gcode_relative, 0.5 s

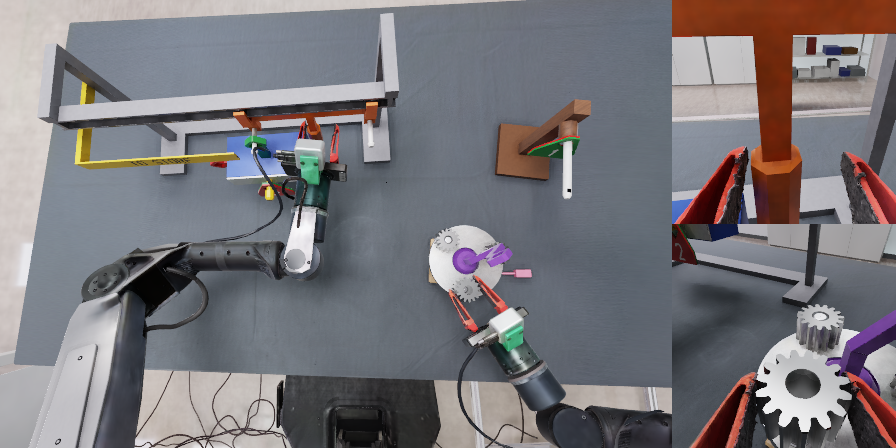R 266 -200 132, 85 46 -25, 48 -88 2, 42. L 548 52 196, 99 -13 -6, -13 -99 -3, 51. Camera 304 -8 717, 15 7 -99, -2 -100 -7

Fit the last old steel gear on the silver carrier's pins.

T1 G91 G1 X0.5 Y0.5 Z-4.3 A0.0 B0.0 C0.0 S26.3
